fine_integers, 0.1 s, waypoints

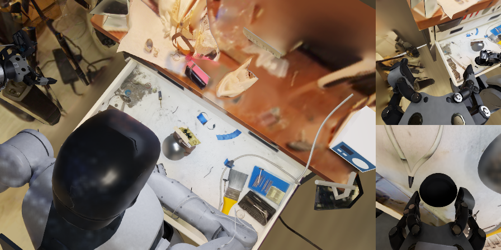R 199 44 20, 15 19 -97, 78 -62 0, 89. L 258 443 355, 76 -33 -56, -39 -92 1, 121. Camera 37 -237 1659, 23 16 -96, 58 -81 0
19900,4400,2041,-27112,-13136,-3374,8862,25826,44334,35532,25614,-5093,13601,12060

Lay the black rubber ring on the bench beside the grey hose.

19931,4386,4021,-27157,-13128,-3285,7527,25826,44334,35532,25614,-5093,13601,12060
